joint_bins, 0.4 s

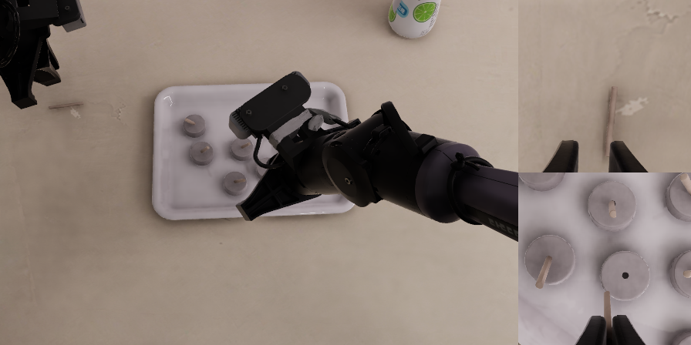R joints 43 109 -57 5 19 -5, 301 -30 70, 33 30 -89, 66 -75 -1, 2. L joints -3 116 -86 -12 57 80, 424 265 73, 11 -18 -98, -96 -28 -6, 16. Camera 6 -1 696, 42 -1 -91, 4 -100 3

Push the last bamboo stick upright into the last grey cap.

128 127 129 128 128 127 0 132 137 124 130 132 138 42
